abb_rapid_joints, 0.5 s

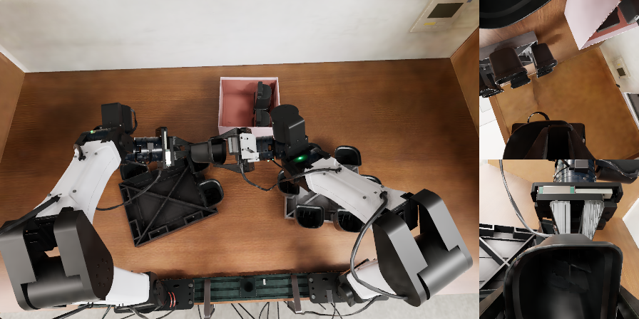R joints 27 99 54 20 -57 -45, 320 71 214, 6 97 -24, 92 4 39, 62. L joints 6 99 66 -44 63 -80, 345 131 186, 19 -88 -44, 92 1 38, 11. Camera 66 22 794, 37 -1 -93, -4 -100 -1
T_ROB_R: MoveAbsJ [27.0,98.8,54.3,19.7,-57.0,-45.0], vmax, fine, tool0;
T_ROB_R: g_MoveTo 62.3;
T_ROB_L: MoveAbsJ [5.9,98.5,65.9,-43.8,63.0,-79.9], vmax, fine, tool0;
T_ROB_L: g_MoveTo 11.3;

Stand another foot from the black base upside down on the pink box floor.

T_ROB_R: MoveAbsJ [27.1,98.6,54.1,20.4,-56.4,-44.9], vmax, fine, tool0;
T_ROB_R: g_MoveTo 75.6;
T_ROB_L: MoveAbsJ [5.8,98.4,65.7,-43.4,63.5,-80.3], vmax, fine, tool0;
T_ROB_L: g_MoveTo 0.0;
